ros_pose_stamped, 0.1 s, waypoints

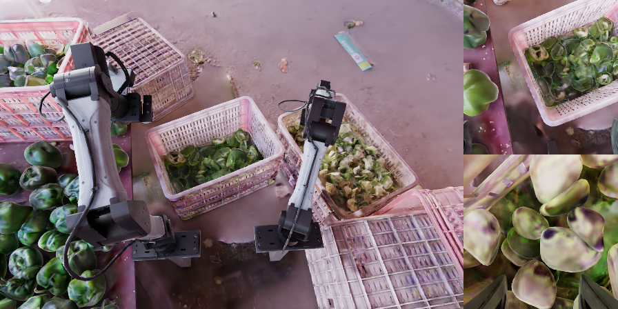R 503 -394 249, 17 -6 -98, -30 -95 1, 52. L 280 233 665, 47 -1 -88, -3 -100 -1, 98. Camera -180 -18 1202, 51 -1 -86, -6 -100 -2
right_pose: {position: {x: 0.5035, y: -0.3942, z: 0.2493}, orientation: {x: 0.985, y: -0.150, z: 0.089, w: 0.018}}
right_gripper: {position: 0.0516}
left_pose: {position: {x: 0.2798, y: 0.2331, z: 0.6649}, orientation: {x: -0.969, y: 0.014, z: -0.245, w: 0.000}}
left_gripper: {position: 0.0982}

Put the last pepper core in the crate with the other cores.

right_pose: {position: {x: 0.4982, y: -0.3892, z: 0.2864}, orientation: {x: 0.985, y: -0.149, z: 0.089, w: 0.014}}
right_gripper: {position: 0.0527}
left_pose: {position: {x: 0.2798, y: 0.2331, z: 0.6651}, orientation: {x: -0.969, y: 0.014, z: -0.245, w: 0.000}}
